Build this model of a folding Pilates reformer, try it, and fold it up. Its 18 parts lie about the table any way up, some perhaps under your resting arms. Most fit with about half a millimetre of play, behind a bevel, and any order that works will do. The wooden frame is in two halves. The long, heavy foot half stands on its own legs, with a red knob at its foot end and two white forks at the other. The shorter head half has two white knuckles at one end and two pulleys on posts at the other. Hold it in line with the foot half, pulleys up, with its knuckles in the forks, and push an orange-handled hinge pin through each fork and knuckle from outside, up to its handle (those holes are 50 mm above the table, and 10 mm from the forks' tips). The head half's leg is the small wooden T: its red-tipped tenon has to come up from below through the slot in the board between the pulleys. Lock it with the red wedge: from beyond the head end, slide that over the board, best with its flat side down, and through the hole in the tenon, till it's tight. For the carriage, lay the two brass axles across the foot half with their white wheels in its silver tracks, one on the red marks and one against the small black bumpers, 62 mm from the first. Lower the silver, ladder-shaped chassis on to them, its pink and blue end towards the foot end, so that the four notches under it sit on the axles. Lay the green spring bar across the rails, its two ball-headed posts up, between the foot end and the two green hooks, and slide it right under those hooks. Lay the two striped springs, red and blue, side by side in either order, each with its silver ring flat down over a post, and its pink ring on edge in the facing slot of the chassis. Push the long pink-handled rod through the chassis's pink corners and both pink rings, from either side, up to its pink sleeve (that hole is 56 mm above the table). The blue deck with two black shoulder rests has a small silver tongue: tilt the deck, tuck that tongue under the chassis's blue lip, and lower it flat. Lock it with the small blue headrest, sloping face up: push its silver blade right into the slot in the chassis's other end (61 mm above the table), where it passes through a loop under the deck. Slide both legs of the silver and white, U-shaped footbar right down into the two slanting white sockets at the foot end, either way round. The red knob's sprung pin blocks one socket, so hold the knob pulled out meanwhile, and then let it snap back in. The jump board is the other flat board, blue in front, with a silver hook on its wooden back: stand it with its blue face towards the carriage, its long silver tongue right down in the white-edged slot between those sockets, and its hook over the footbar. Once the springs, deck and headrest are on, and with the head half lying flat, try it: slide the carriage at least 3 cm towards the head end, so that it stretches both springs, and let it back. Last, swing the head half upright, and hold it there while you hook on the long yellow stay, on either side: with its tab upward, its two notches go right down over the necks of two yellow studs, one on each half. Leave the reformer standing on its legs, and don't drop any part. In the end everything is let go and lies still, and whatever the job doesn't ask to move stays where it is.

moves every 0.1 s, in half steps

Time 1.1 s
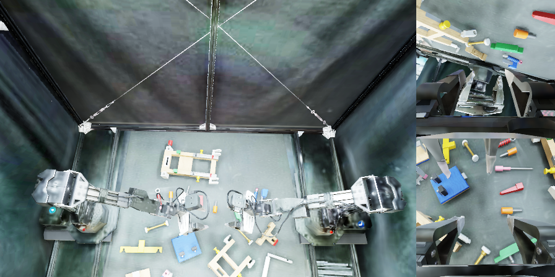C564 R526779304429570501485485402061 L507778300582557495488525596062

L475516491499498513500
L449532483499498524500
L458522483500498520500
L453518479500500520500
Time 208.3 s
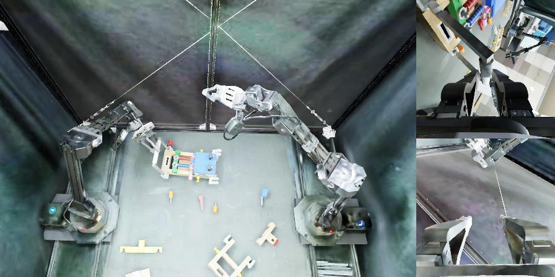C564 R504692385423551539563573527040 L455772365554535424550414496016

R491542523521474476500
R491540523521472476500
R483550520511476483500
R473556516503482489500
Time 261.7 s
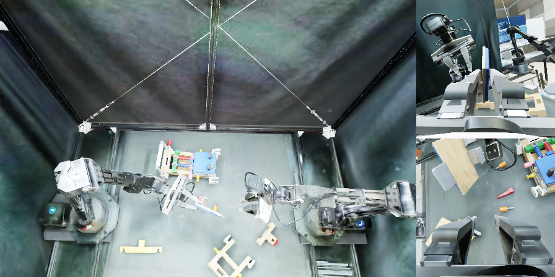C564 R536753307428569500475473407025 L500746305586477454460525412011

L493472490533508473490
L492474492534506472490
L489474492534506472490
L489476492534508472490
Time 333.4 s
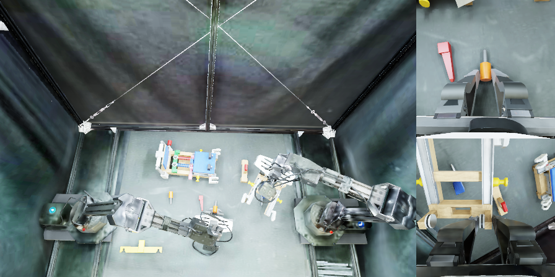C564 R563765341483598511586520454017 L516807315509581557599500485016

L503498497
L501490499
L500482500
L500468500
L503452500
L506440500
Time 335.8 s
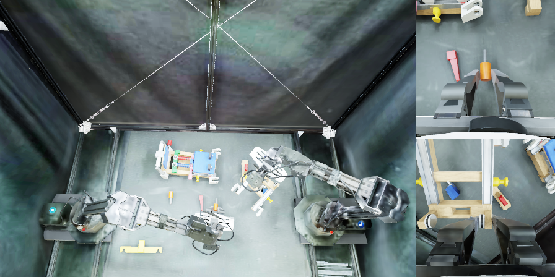C564 R559766346488599509569514429017 L517797315509582557599499486016

R482498544493542499490
R480498542493542499490
R482502544493542499490
R483502545493542499490
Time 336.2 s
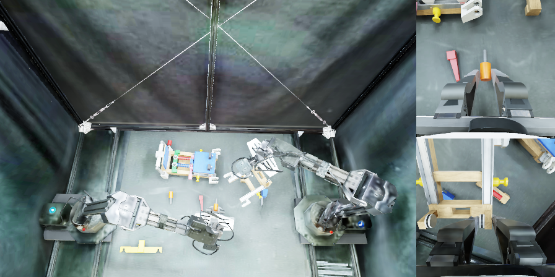C564 R556768353493600506549509413017 L517797315509582557599499486016

R484504544493542499490
R486504545494542500490
R486506545494542500490
R486506545496542499490
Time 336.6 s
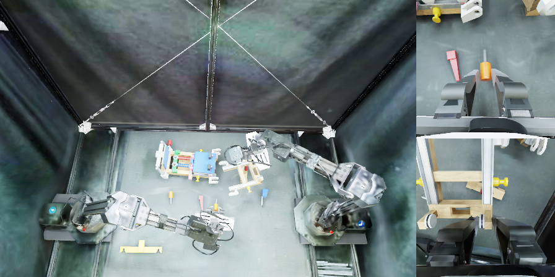C564 R554770359497600503525504403017 L517797315509582557599499486016

R487506547496542499490
R489508548496542499490
R491512545496538499490
R493514538497532500490
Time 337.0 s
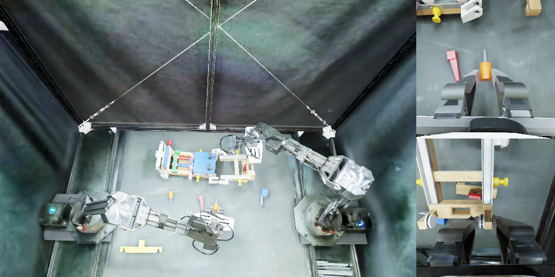C564 R552774365500600500501500400017 L517797315509582557599499485016

R494512531500524500490
R494502525501516501490
R497502520503508503490
R499504516503504503490
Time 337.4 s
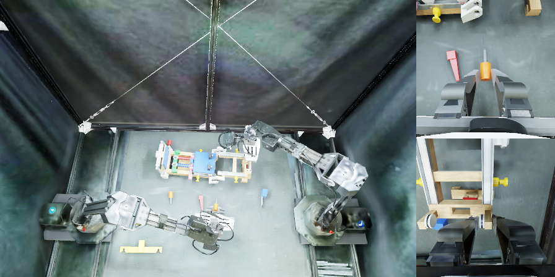C564 R551776367501600499493499400017 L517797315509582557599499485016

R499506513
R501510510
R503512508
R504508507
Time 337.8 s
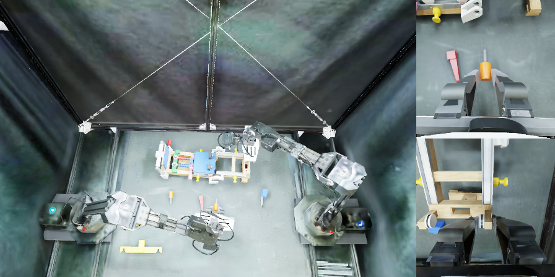C564 R550779368501600500493500400017 L517797315509582557599499485016

R504506507
R504500507
R507498507
R506496506
R504496507
R506496508
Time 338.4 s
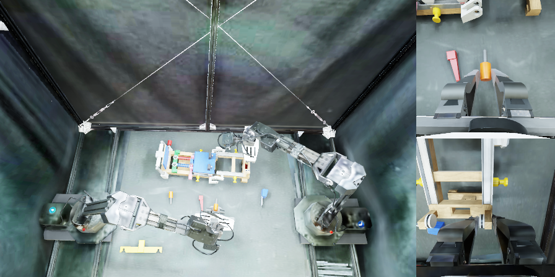C564 R551779369501600500492500400017 L517797315509582557599499485016

R506496506
R503498503
hold
R497494500
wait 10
R501498499500502503490
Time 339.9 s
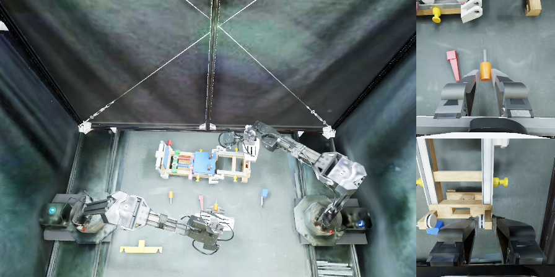C564 R551779369500600500492500400017 L517797315509582557599499485016

R504496501500502506490
R504500499
R504502501
R506508500
